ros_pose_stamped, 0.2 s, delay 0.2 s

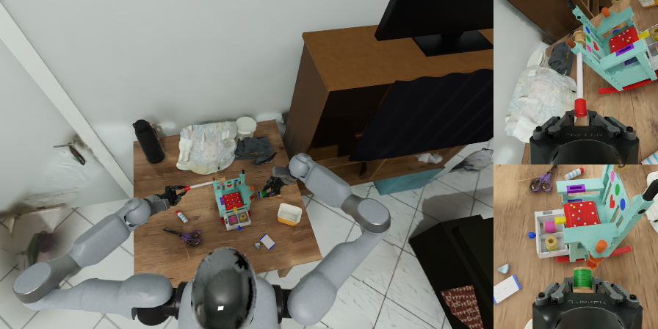R 510 -125 155, -3 47 -88, 99 13 4, 30. L 492 242 221, 66 -44 -61, -74 -23 -63, 19. Camera -81 -37 1403, 52 0 -86, 3 -100 2
right_pose: {position: {x: 0.5100, y: -0.1247, z: 0.1546}, orientation: {x: -0.638, y: -0.732, z: -0.173, w: 0.168}}
right_gripper: {position: 0.0296}
left_pose: {position: {x: 0.4924, y: 0.2423, z: 0.2209}, orientation: {x: -0.655, y: 0.615, z: -0.433, w: 0.074}}
left_gripper: {position: 0.0195}

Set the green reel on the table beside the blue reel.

right_pose: {position: {x: 0.5074, y: -0.1348, z: 0.0982}, orientation: {x: -0.656, y: -0.715, z: -0.171, w: 0.172}}
right_gripper: {position: 0.0000}
left_pose: {position: {x: 0.4925, y: 0.2422, z: 0.2207}, orientation: {x: -0.655, y: 0.615, z: -0.433, w: 0.075}}
left_gripper: {position: 0.0000}
